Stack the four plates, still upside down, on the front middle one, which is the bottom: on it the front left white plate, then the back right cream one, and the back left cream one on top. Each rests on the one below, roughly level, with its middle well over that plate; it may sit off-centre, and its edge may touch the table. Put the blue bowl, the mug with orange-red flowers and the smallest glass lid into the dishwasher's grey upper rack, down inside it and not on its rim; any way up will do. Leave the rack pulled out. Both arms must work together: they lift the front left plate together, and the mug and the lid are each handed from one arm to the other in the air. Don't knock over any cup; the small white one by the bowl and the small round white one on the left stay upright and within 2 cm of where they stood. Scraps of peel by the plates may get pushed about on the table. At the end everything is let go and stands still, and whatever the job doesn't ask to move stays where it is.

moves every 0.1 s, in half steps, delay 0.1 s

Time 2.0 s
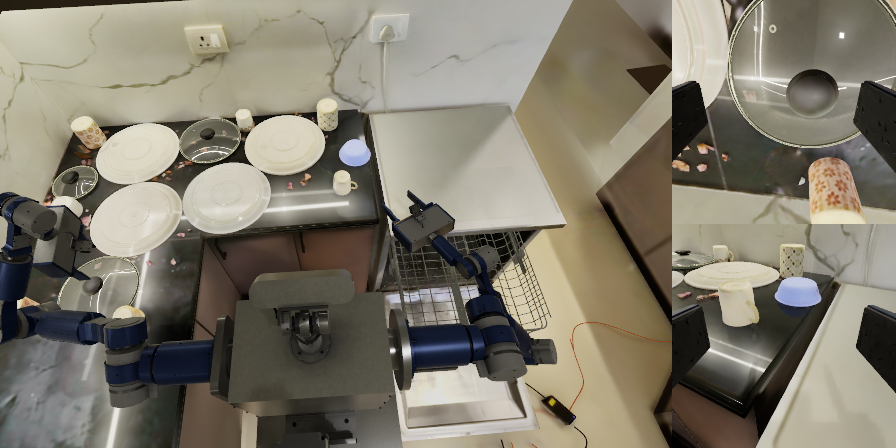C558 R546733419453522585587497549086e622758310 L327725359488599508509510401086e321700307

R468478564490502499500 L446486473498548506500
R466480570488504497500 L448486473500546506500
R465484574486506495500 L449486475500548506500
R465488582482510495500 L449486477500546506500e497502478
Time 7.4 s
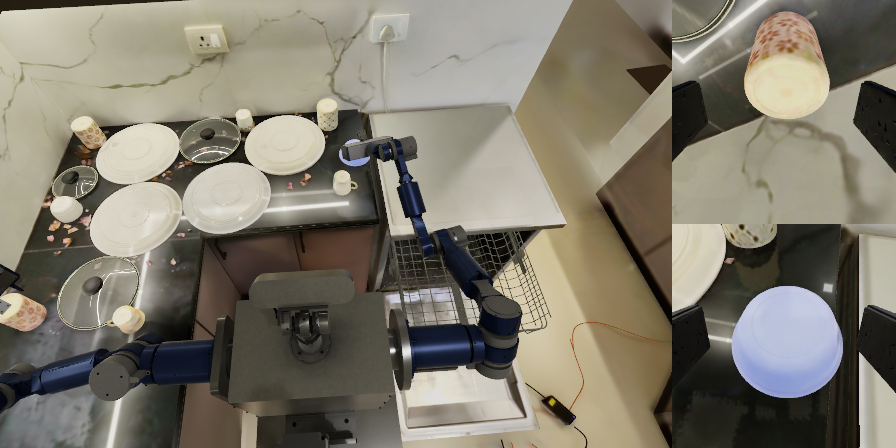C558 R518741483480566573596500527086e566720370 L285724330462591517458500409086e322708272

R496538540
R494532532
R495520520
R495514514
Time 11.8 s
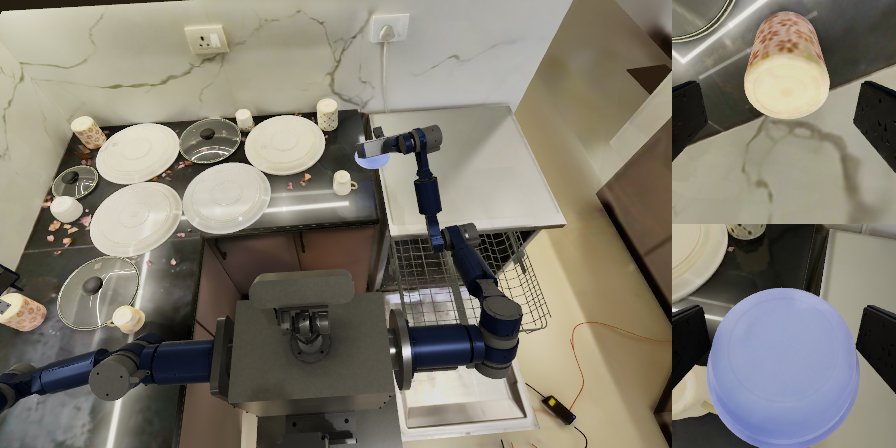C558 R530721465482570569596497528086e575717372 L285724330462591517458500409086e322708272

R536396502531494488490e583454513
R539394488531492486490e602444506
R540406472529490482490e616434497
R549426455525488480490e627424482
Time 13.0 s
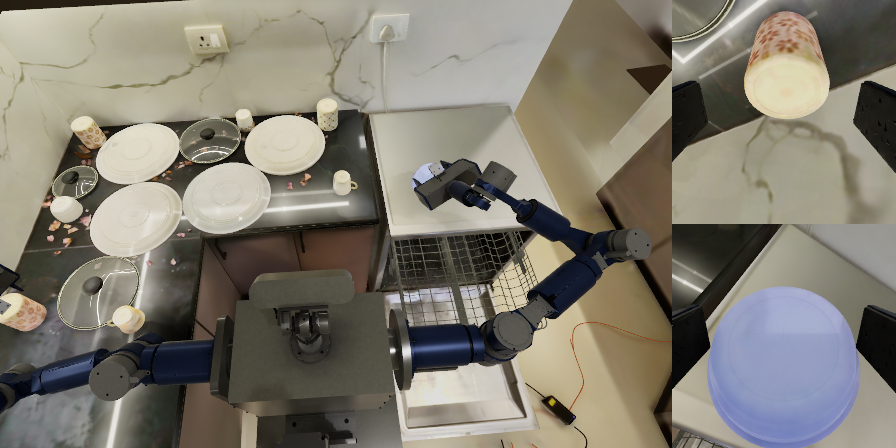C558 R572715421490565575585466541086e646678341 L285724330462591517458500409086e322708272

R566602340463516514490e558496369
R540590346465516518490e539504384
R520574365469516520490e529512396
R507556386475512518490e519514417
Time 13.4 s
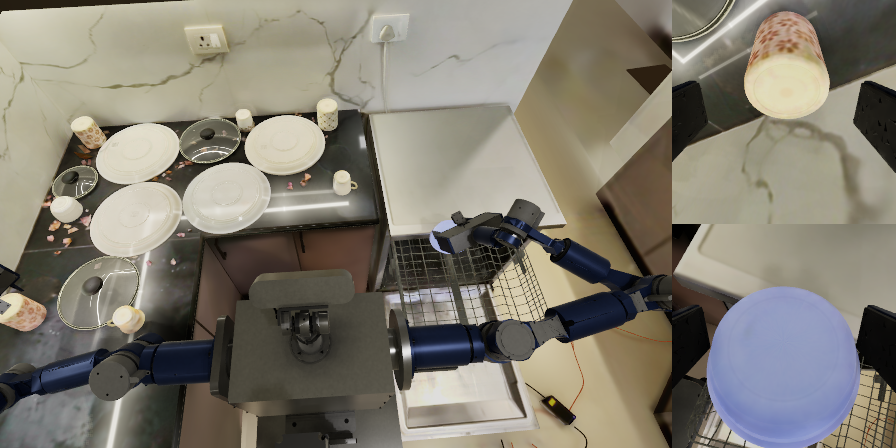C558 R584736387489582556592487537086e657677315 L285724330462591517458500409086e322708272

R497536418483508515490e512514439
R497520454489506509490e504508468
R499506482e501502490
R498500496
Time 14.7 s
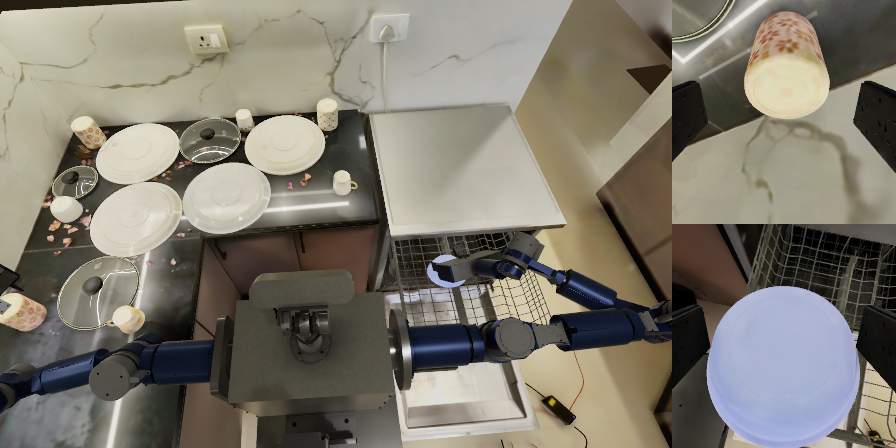C558 R585757373485586549596500529086e659680304 L285724330462591517458500409086e322708272

R506590498
R504586498502502500490
R504586500504506500490 L498504502
R502586500 L496510502
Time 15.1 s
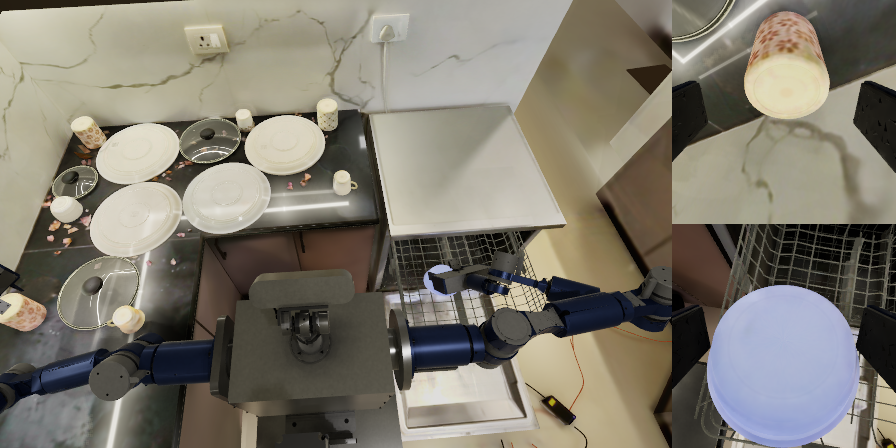C558 R586776373487584552597500524086e658681312 L285724330462591518458500409086e322708272

R500588502504502500490 L492516501
R502588504504506500490 L490520501
R499590508506504500490e472558570 L488528503
R497592510508504502490e470570562 L484534505
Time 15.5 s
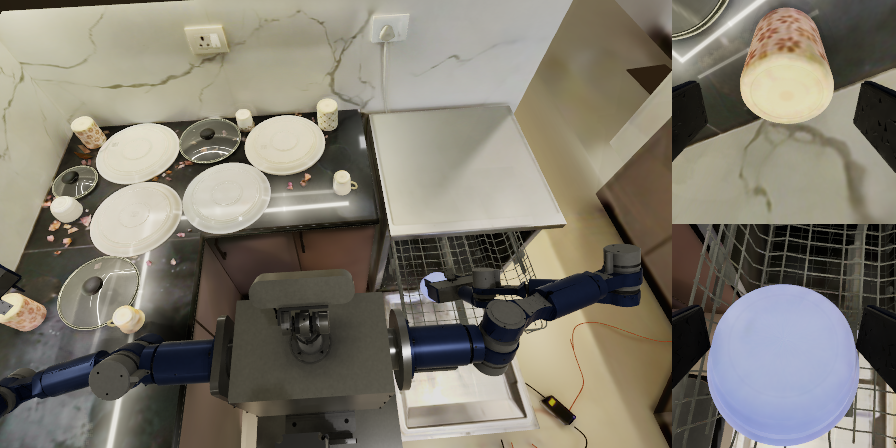C558 R587794375489582556598500519086e654690327 L283728331462591518458500409086e323709270

R497594518512506501490 L482538505
R495600522512506501490 L482538505
R495592520510504503490 L482538503
R495582514510504503490 L482538503
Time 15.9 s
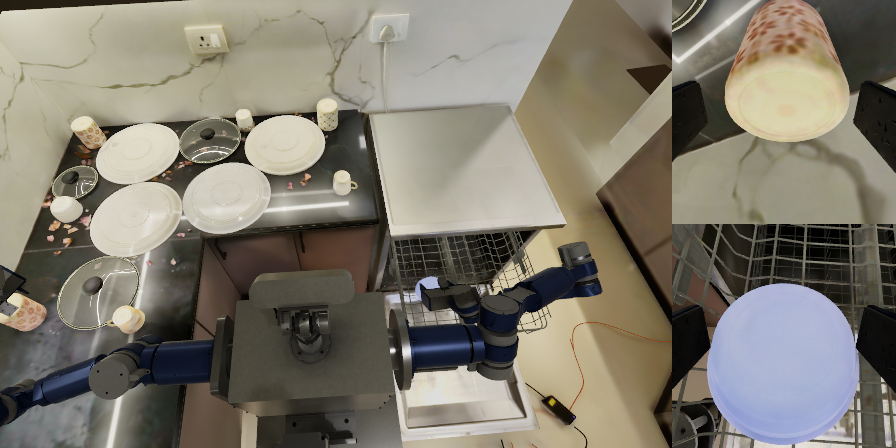C558 R587815379491577563599500514086e647707337 L280736332462591518458500409086e324710266

R498570506506504500490 L486530505
R496558502 L490524503
R498546500 L492516501
R498534498 L494512502
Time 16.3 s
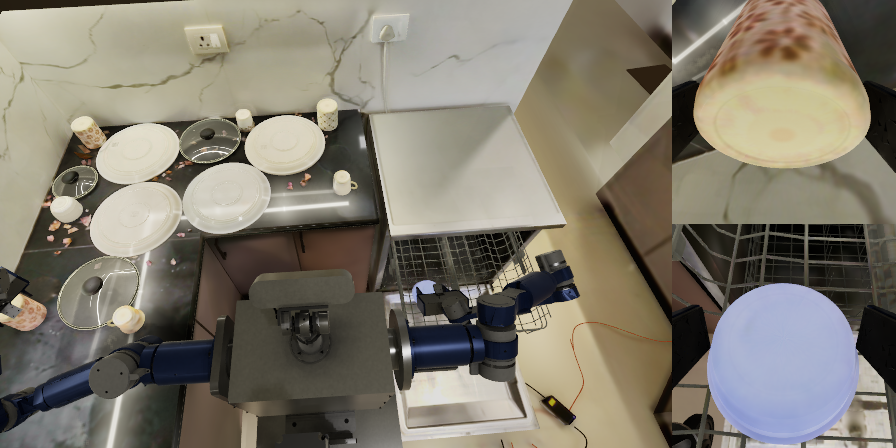C558 R587829381493575566599500512086e642719339 L277742333462591518458500409086e325711264

R500518500 L498506502
R498504500
hold
hold
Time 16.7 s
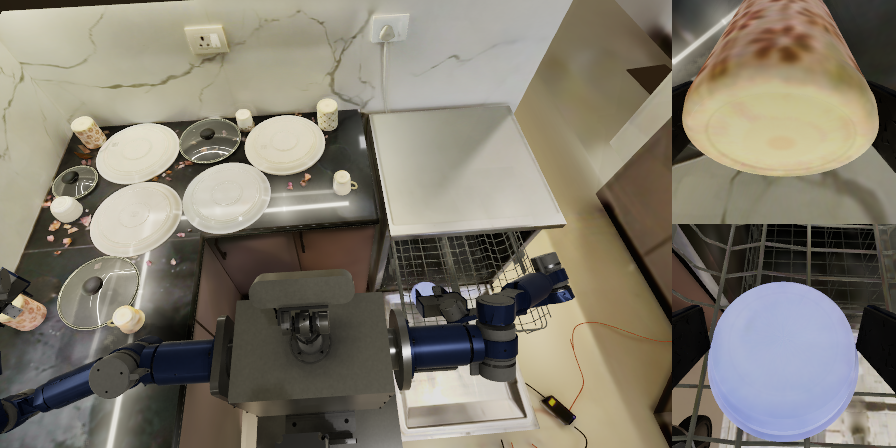C558 R587832381492574566599500512086e641722339 L276743333462591518458500409086e325711263

R500500500500500500514 L498500500500500500460
L496500500500500500460
L498500500500500500460
L500500500500500500460
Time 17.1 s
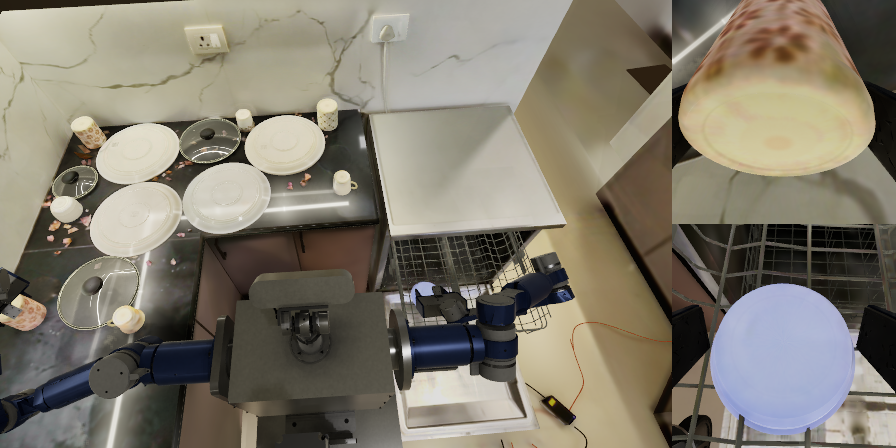C558 R587832381492574566599500512086e641722339 L276743333462591518458500409081e325711263

R499486492 L502484500500500500460
R499472484 L504470500
R499470482 L506442502
R501470482 L508418502
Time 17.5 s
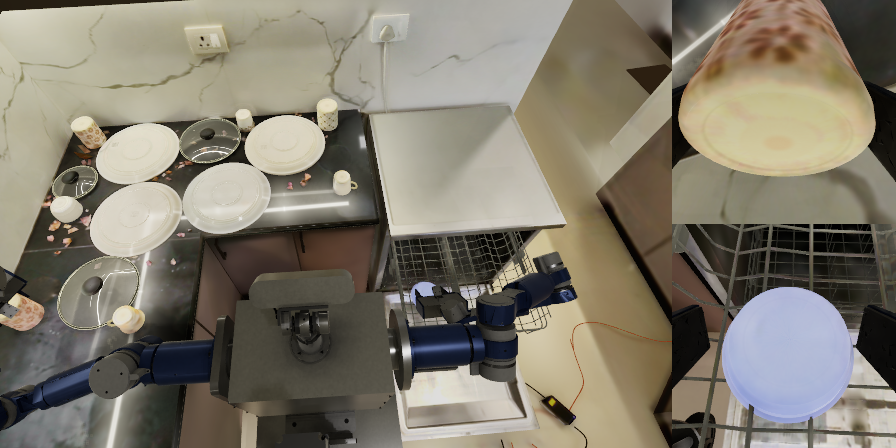C558 R586829379492574566599500512086e642720338 L277739332462591517459500409081e324710266

R501482490 L508432502
R500496498 L506456502
L502480502
L500496502
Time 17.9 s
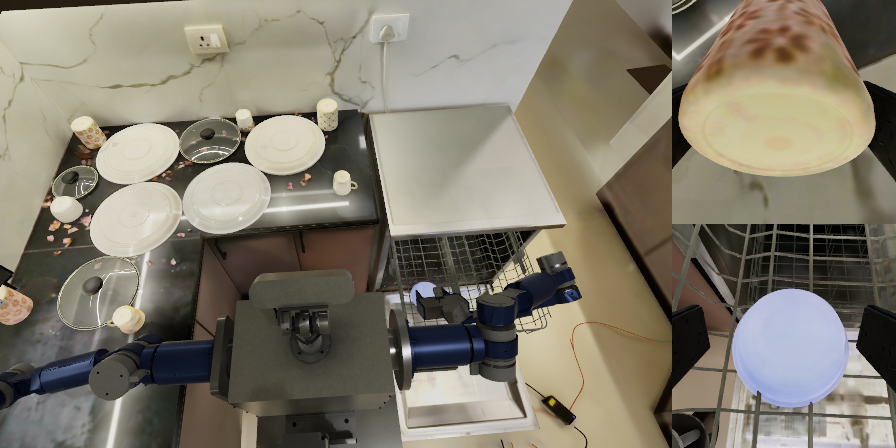C558 R585825377492574566599500512086e643719337 L278727333462591517458500409082e322707273

hold
hold
R500486500500500500463 L510496507500500498490
R500474498500500500463 L519492513500500494490
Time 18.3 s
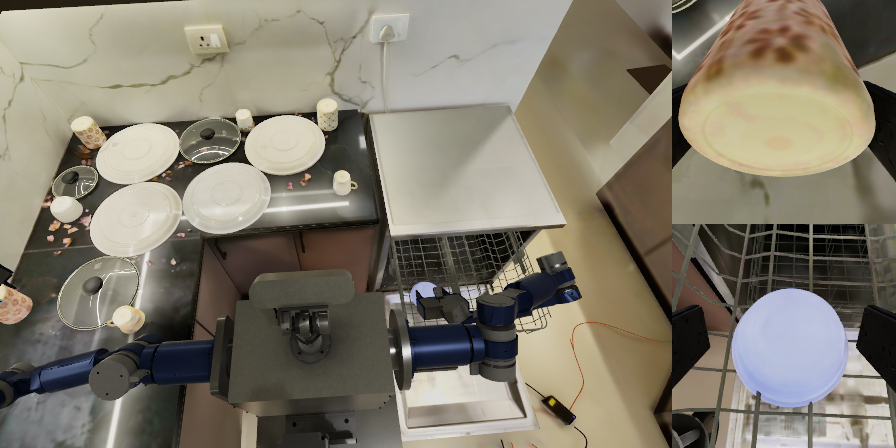C558 R586825377492574566599500512075e643718337 L278726333462591517458500409082e322706274

R496448496500498500486 L542482527501500488490
R494426494502496500500 L562474538501500484490
R483410491508482504500 L581468553501502478490
R469400484512466507500 L594462562502502474490
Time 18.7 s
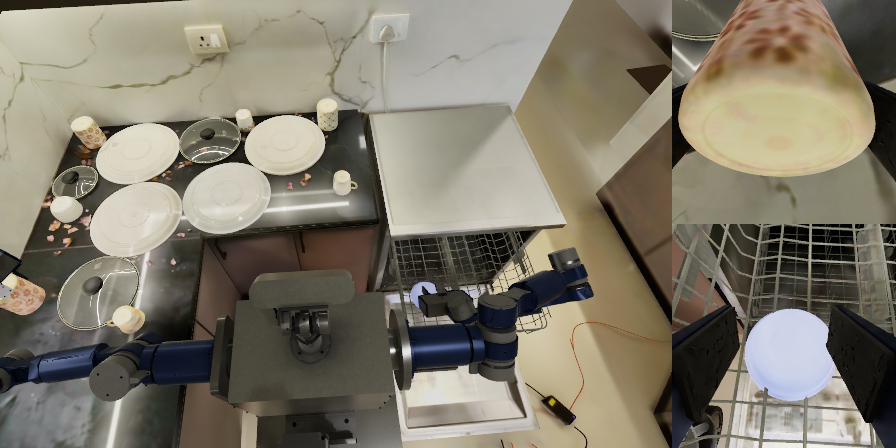C558 R584812375489573567599501516050e647710335 L289722339472594517459504409082e320702281

R463394484516460507500 L602460565502502474490
R461394482520456507500 L602460563502500472490
R463404484518460505500 L607468555500500472490
R467414486514464505500 L611476547500498472490
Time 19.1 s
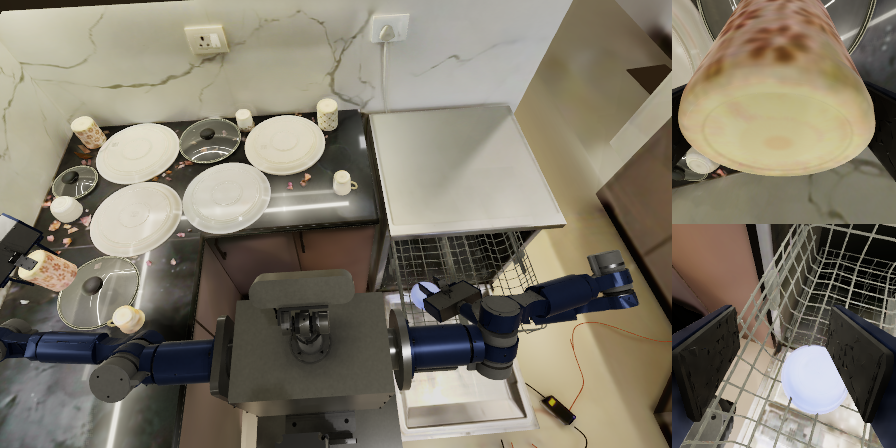C558 R575790371464564568589502546050e656692323 L311714352492598518462514409082e320692293

R456420497513466509500 L618488535498496472490
R449424507513468511500 L623498528496494472490
R429426516511468513500 L625504522494494472490
R416424527509468517500 L623508520494494472490
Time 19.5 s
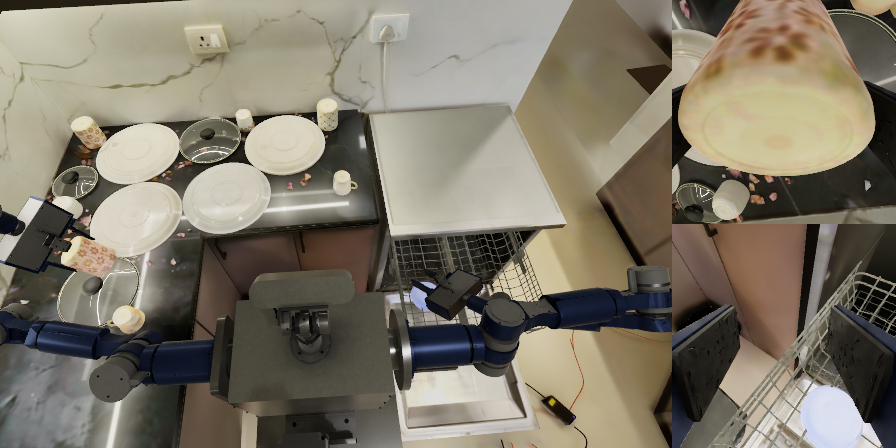C558 R564773371443555561574502567050e659681310 L337712360513598517471520406082e320687300

R408424530509468519500 L623508520494492472490
R410430532509468519500 L623506518494492472490
R420440527507472516500 L623506518494492472490
R433450522507476512500 L623506520494492474490
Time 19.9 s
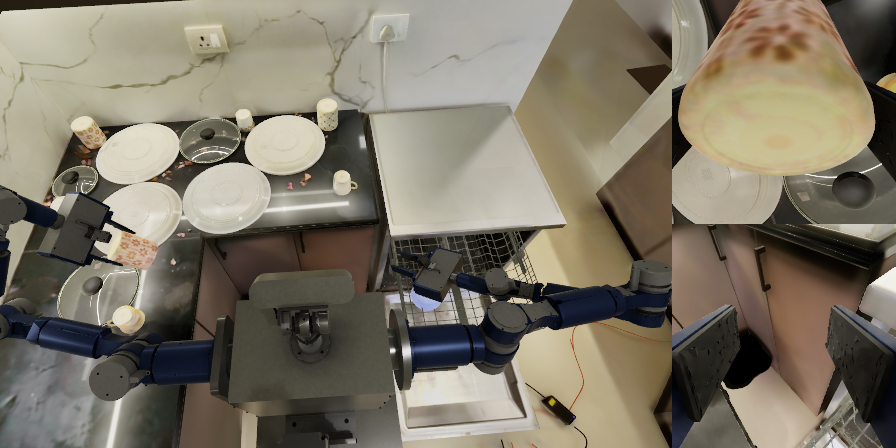C558 R545758377423542548555507583050e658683314 L364713364532594514482521404081e321686304

R434450522507476512500 L623506520494492474490
R436450522507478512500 L623508520494492472490
R425446521505474514500 L621508518492492471490
R412436527507470516500 L623506518492490471490
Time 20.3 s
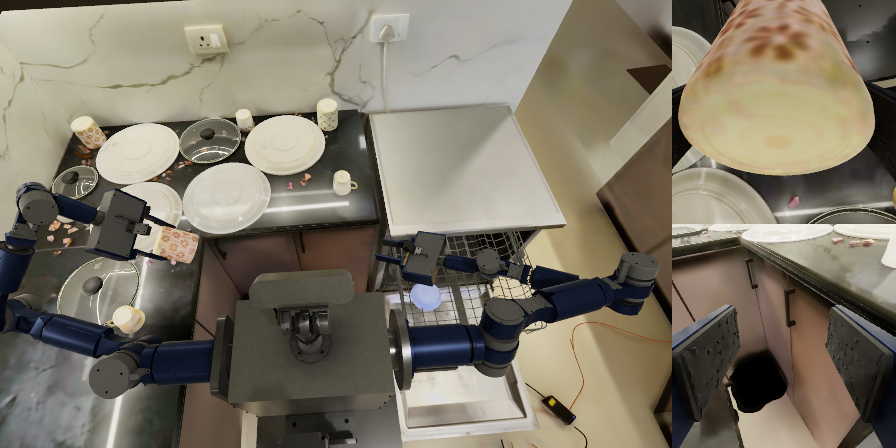C558 R531747382412532535538507592050e655690324 L390715369550585512493519402081e322686308

R408430530509468519500 L623506520494490472490
R406428528507466520500 L621506520494492472490
R408430526507468518500 L621506518494492472490
R410432526507470518500e428532588 L623506518494492472490
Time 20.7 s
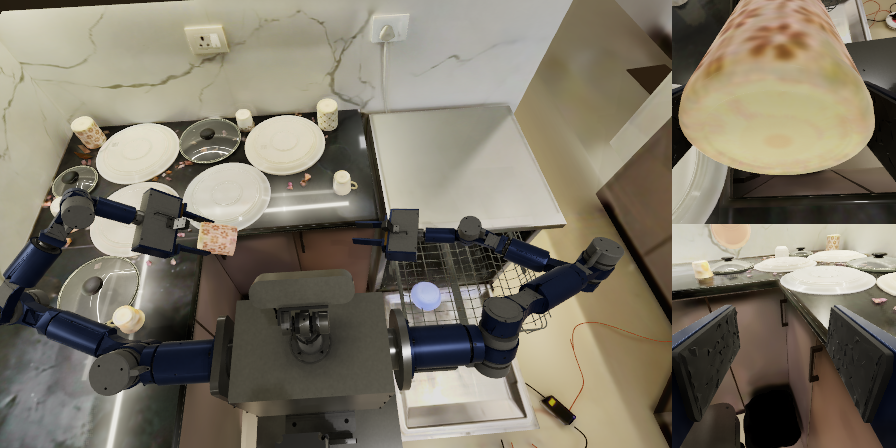C558 R511732388402517513514505599050e646700340 L417716373567573513504514401081e324687314

R425442521507474514500e431522574 L623506520494492472490
R439454516505478512500 L623508518494492474490
R459470511503486508500 L621506518494492474490
R476480506502492504500 L619506519494492472490
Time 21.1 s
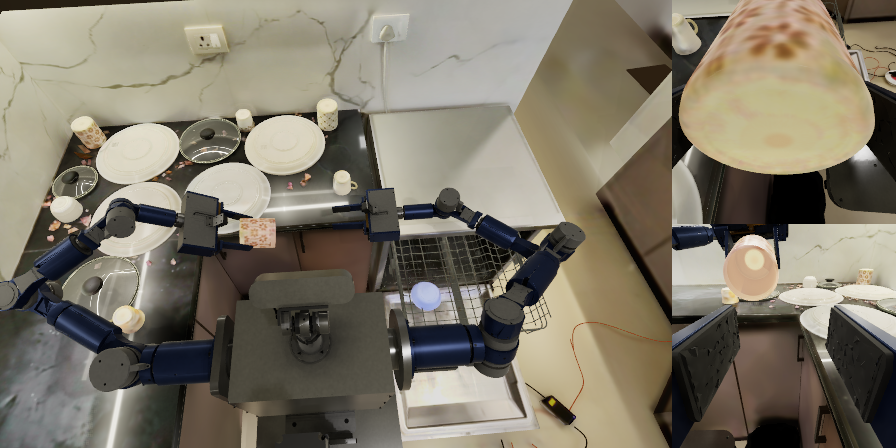C558 R497721393400507496497501600050e633705354 L444717378580558515513507401081e328688323

R488492501 L601506516496492476490
R496498500 L583504511495494482490
L558502508497496488490
L536500504499498492490
